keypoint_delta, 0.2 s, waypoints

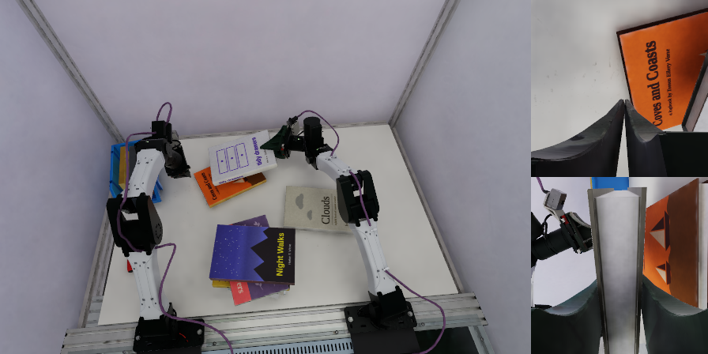R -22 862 684, -94 18 29, 20 98 4, 29. L -300 887 592, 8 91 41, 94 -21 27, 0. Camera 976, -2 84 54, 100 2 0

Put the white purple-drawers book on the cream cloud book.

R501501499503525496491468494 L500500501500500500500500499
